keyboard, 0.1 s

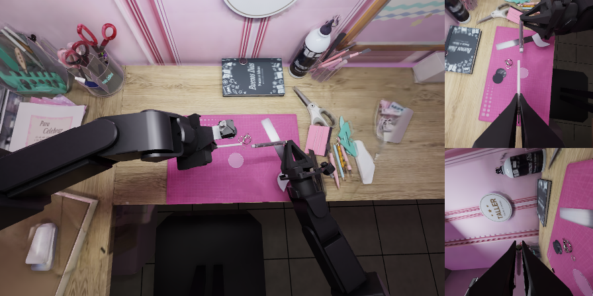R 195 481 105, -25 -2 97, -17 99 -2, 9. L -15 421 87, 52 85 8, 16 0 -99, 4. Camera 613, 2 98 19, 100 -2 0

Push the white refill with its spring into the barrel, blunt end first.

R> x9 L> d2 f1 s1 x4
